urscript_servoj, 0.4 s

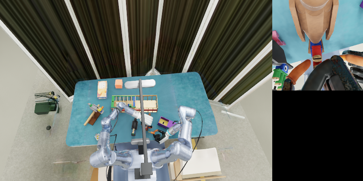R joints 68 -81 -36 -80 -135 58 -120, 218 -125 54, 71 53 -46, -64 22 -74, 15, tips -34 96 110, -57 110 137, -43 77 79, -57 76 66, -73 78 57. L joints -74 -113 -61 -28 39 -76 110, 266 -67 79, -49 10 -87, -34 -94 9, 28, tips 13 94 119, 35 124 141, 30 84 80, 44 81 69, 59 84 56. Camera -103 22 1354, 51 -1 -86, -6 -100 -2
servoj([1.1934, -1.4085, -0.6266, -1.3978, -2.3599, 1.0170, -2.0919]) # right
rq_move(217) # right
set_thumb([-0.034, 0.096, 0.110]) # right
set_index([-0.057, 0.110, 0.137]) # right
set_middle([-0.043, 0.077, 0.079]) # right
set_ring([-0.057, 0.076, 0.066]) # right
set_little([-0.073, 0.078, 0.057]) # right
servoj([-1.2905, -1.9804, -1.0652, -0.4820, 0.6738, -1.3238, 1.9231]) # left
rq_move(184) # left
set_thumb([0.013, 0.094, 0.119]) # left
set_index([0.035, 0.124, 0.141]) # left
set_middle([0.030, 0.084, 0.080]) # left
set_ring([0.044, 0.081, 0.069]) # left
set_little([0.059, 0.084, 0.056]) # left

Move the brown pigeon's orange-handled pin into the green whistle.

servoj([1.3342, -1.3844, -0.5248, -1.6400, -2.2685, 0.7296, -2.1812]) # right
rq_move(255) # right
servoj([-1.2735, -1.9521, -1.0611, -0.5507, 0.6778, -1.3016, 1.8814]) # left
rq_move(170) # left
set_thumb([0.013, 0.095, 0.119]) # left
